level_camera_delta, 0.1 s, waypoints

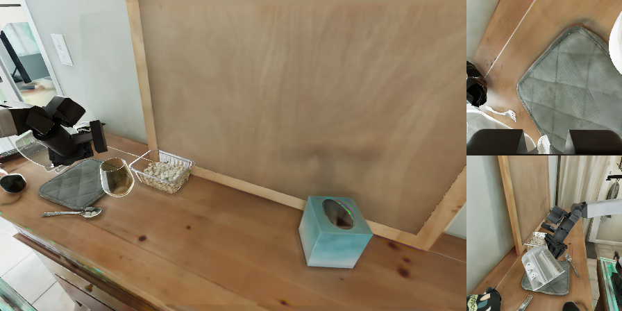R -498 435 567, -14 82 56, 37 56 -74, 9. Camera 531, 2 56 83, 100 -4 0

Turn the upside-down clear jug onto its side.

R490485469489530525491
